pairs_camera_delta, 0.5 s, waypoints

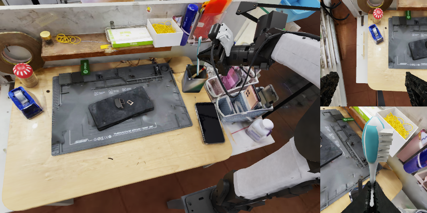R 132 -161 563, -78 -17 60, 40 -87 29, 6. L -362 -22 233, -27 0 96, 95 -16 26, 94. Camera 565, 13 -49 -86

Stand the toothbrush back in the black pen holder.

R: position x=+0 y=+20 z=+24 rotation rx=-1.2 ry=-0.4 rz=-0.4 grip=-6 | L: position x=+0 y=+0 z=+0
